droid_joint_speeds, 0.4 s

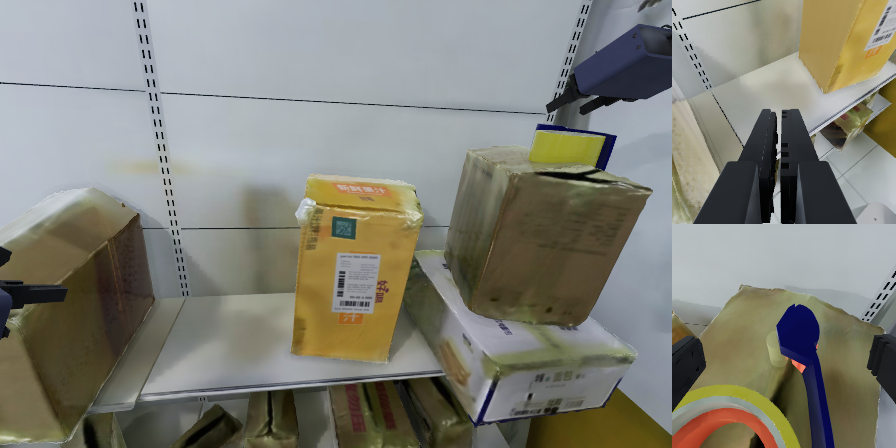R joints 15 55 88 -80 38 115 -6, 673 -525 523, 81 9 -58, 11 -99 -1, 72. L joints 6 90 -74 -122 -39 117 -19, 518 245 297, 69 -54 -49, -62 -79 0, 2. Base. Head -11 24. Camera 162 -11 538, 90 -19 -40, -18 -98 6

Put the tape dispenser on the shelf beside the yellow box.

[-0.16, 0.01, -0.03, 0.11, -0.02, -0.24, -0.08, 0.14, 0.00, 0.00, 0.00, 0.00, 0.00, 0.00, 0.00, 0.97, 0.000, 0.000, 0.000, 0.00, 0.00]
